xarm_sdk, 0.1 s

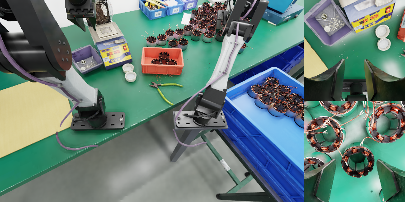R 545 -444 44, 55 -4 -84, -9 -100 -1, 74. L 268 215 242, 47 1 -88, 1 -100 0, 34. Camera -253 17 544, 54 -4 -84, -4 -100 2
right.set_servo_cartesian([545.3, -444.1, 44.1, -179.2, -33.1, -5.6])
right.set_gripper_position(722)
left.set_servo_cartesian([268.5, 215.4, 242.0, -179.9, -28.3, 0.8])
left.set_gripper_position(337)

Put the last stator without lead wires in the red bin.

right.set_servo_cartesian([548.3, -445.6, 36.2, -179.9, -33.3, -6.2])
right.set_gripper_position(697)
left.set_servo_cartesian([268.5, 215.4, 242.1, -180.0, -28.3, 0.8])
left.set_gripper_position(338)
